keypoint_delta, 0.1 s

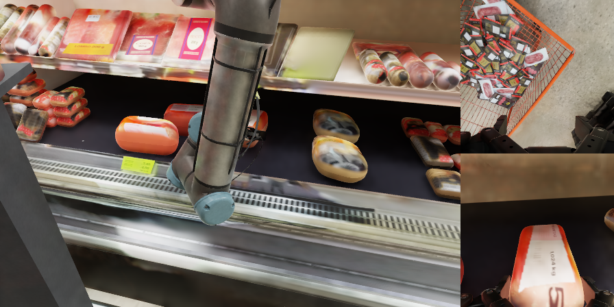R 54 469 826, 35 49 80, 92 0 -40, 88. L -641 -288 -279, -47 88 -8, 14 -2 -99, 87. Camera 508, 0 55 83, 100 0 0

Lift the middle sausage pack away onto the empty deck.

R504504508504500499496500504
